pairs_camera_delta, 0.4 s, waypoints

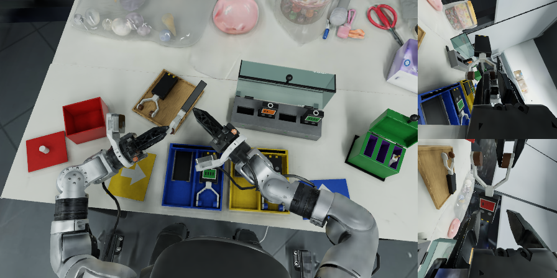R -19 -54 591, -70 -69 19, -19 -7 -98, 45. L -94 -20 587, 86 -50 -1, -1 1 -100, 12. Camera 692, 0 -35 -94

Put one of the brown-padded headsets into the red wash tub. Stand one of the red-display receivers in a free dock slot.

R: position x=+0 y=-4 z=-6 rotation rx=+1.6 ry=-0.9 rz=+0.5 grip=-1 | L: position x=-1 y=+3 z=-14 rotation rx=-3.1 ry=+10.2 rz=-1.9 grip=-12
